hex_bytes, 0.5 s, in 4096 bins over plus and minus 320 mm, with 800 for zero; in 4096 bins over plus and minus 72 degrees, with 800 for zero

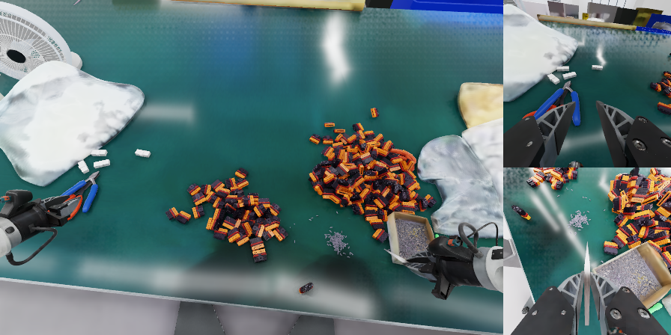R 389 652 162, -37 88 28, 59 -1 81, 8. L -490 629 324, 24 56 79, 97 -11 -22, 33. Camera 724, 0 82 57, 100 0 0

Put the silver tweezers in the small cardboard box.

800800800800800800FFF7D275D98A90A76A7B999F
